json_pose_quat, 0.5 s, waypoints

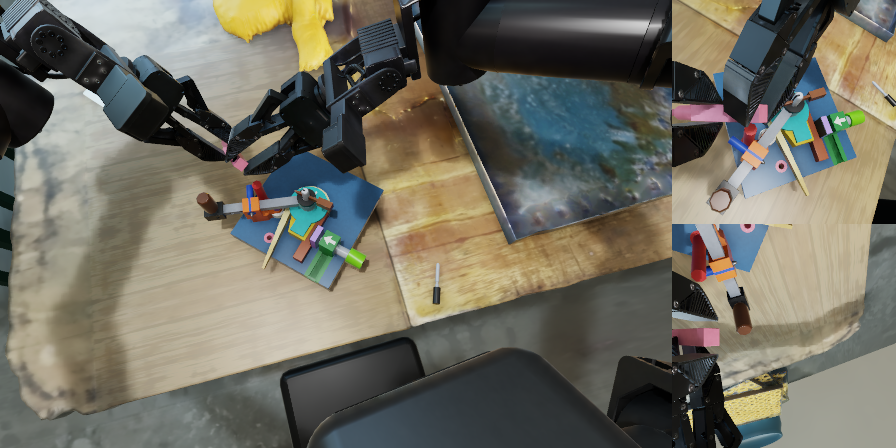R 462 110 218, -2 83 -56, 36 53 77, 30. L 498 133 204, -13 -45 -88, -50 80 -33, 16. Camera 170 38 709, 31 -8 -95, -25 -97 0
{"right": {"position": [0.462, 0.110, 0.218], "rotation": [0.095, -0.158, -0.869, -0.459], "gripper": 0.030}, "left": {"position": [0.498, 0.133, 0.204], "rotation": [0.122, 0.239, -0.941, 0.208], "gripper": 0.016}}

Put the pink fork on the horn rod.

{"right": {"position": [0.462, 0.110, 0.217], "gripper": 0.000}, "left": {"gripper": 0.000}}
